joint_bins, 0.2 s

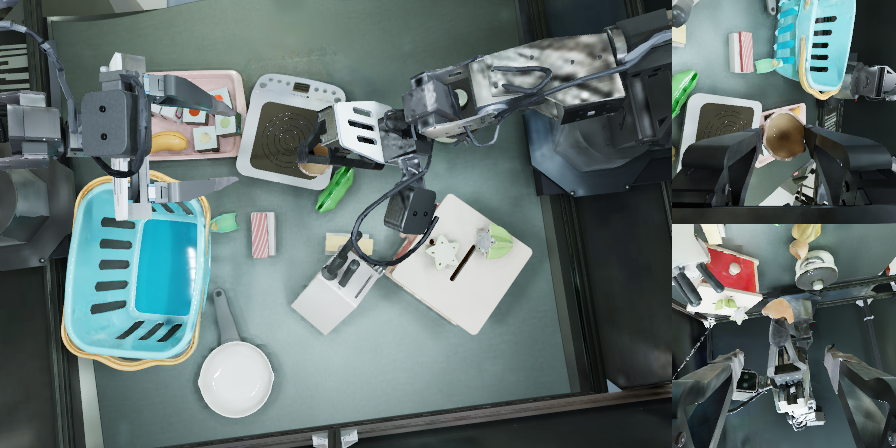R joints -2 -26 34 -3 23 11, 14 -66 287, 3 84 -54, -99 10 11, 63. L joints 3 -11 31 7 22 -94, 25 28 222, 8 -74 -67, -3 -67 74, 35. Camera 143 36 774, -6 1 -100, 13 99 0

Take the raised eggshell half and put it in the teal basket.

128 128 128 129 128 127 255 130 130 119 110 121 139 0
